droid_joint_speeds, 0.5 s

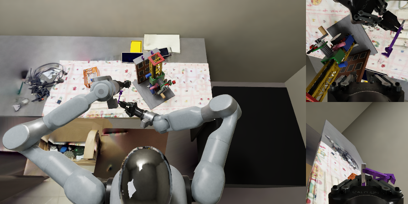R joints 33 65 -100 108 39 6 41, 485 176 195, 53 84 -10, 62 -31 72, 10. L joints -42 -36 58 -112 25 -21 61, 556 108 295, 58 -27 -77, 5 95 -30, 24. Camera -1 -19 1221, 43 -1 -90, -2 -100 0

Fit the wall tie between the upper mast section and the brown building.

[0.00, 0.00, 0.00, 0.00, 0.00, 0.00, 0.00, 1.00, -0.15, -0.08, 0.14, -0.19, -0.03, -0.12, 0.46, 0.76]
